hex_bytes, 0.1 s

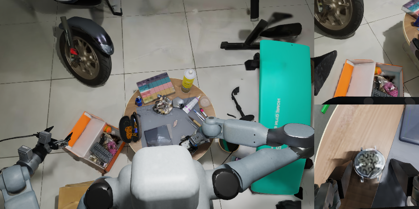R 142 1248 168, -40 88 -25, -54 0 84, 57. L -463 993 235, 25 58 77, 95 -1 -30, 101. Camera 1258, 0 94 34, 100 0 0

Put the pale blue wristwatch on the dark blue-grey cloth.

7E87F37DE7F98047FF71F800800800800800800000
